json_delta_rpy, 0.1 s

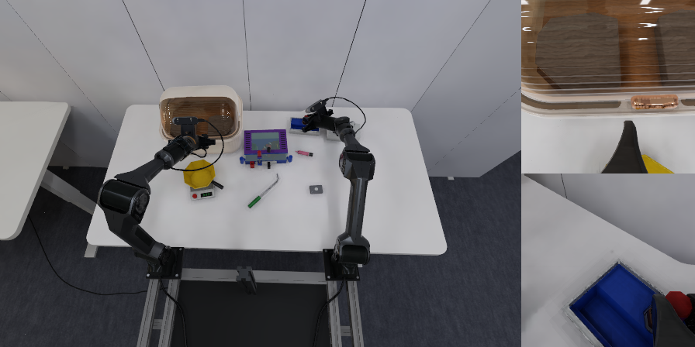R 628 -230 60, 64 50 -59, 62 -79 0, 17. L 425 222 187, 65 2 -76, 3 -100 0, 56. Camera -175 -42 1079, 45 2 -89, 1 -100 -2

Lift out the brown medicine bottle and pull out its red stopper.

{"right": {"position": {"x": 0.2, "y": -0.2, "z": 7.7}, "grip": 0.00}, "left": {"position": {"x": -5.4, "y": -19.2, "z": 7.0}, "rotation": {"roll": -0.9, "pitch": -1.8, "yaw": -3.9}, "grip": 0.57}}
